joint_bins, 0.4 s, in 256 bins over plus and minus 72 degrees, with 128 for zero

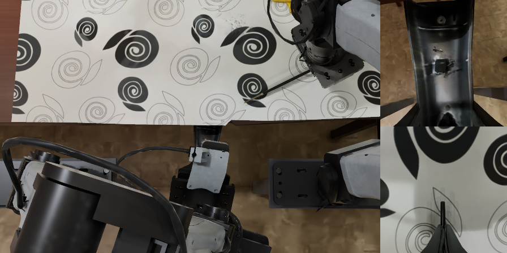R joints 17 82 38 -48 16 81, 199 -219 28, 6 -28 -96, -90 -43 7, 3. L joints -108 115 42 -25 -36 -102, 26 -19 -60, 61 -7 -79, -14 -99 -2, 38. Camera -14 -1 725, 15 1 -99, 0 -100 -1

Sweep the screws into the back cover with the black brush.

128 128 128 128 128 128 0 128 128 128 128 128 128 0
